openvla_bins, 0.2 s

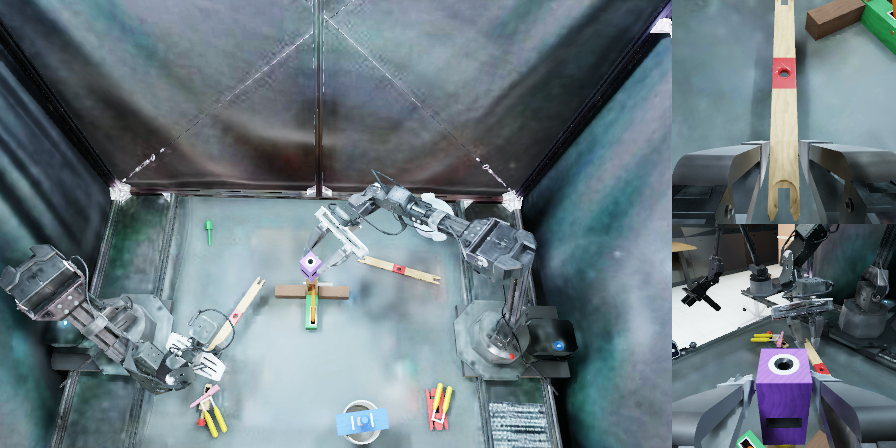R -53 88 1058, -70 71 -9, -70 -65 29, 36. L -294 290 1137, 30 -18 94, 86 47 -19, 21. Camera 1228, 3 -43 -90

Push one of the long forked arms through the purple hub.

128 128 128 128 128 128 137 141 115 97 126 137 142 0
